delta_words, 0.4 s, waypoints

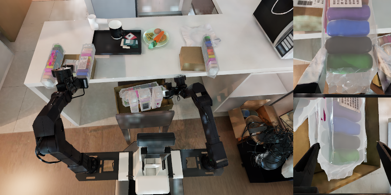R 122 1002 598, -75 57 33, -16 -64 75, 85. L -346 714 498, -2 61 80, 100 -1 3, 60. Camera 844, 1 88 48, 100 -1 0

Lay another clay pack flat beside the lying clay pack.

R right 0 tipaway 0 open 1 L right 1 up 12 away 2 tipaway 2 cw 1 close 41
